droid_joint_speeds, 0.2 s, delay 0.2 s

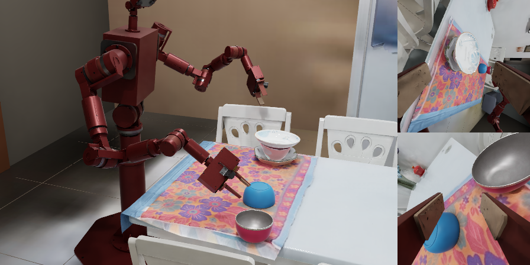R joints 123 -57 -79 -80 34 61 33, 605 -588 125, 80 -10 -59, -49 -68 -54, 45. L joints 23 79 -47 -79 -58 69 -67, 621 157 243, 43 -64 -64, 18 -63 75, 73. Base. Head -31 53. Camera 733 -2044 863, -18 92 -34, 98 19 0

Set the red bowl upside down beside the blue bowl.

[0.08, 0.35, -0.42, 0.29, 0.52, -0.49, -1.25, 0.50, 0.00, 0.00, 0.00, 0.00, 0.00, 0.00, 0.00, 0.00, 0.000, 0.000, 0.00, 0.00, 0.00]
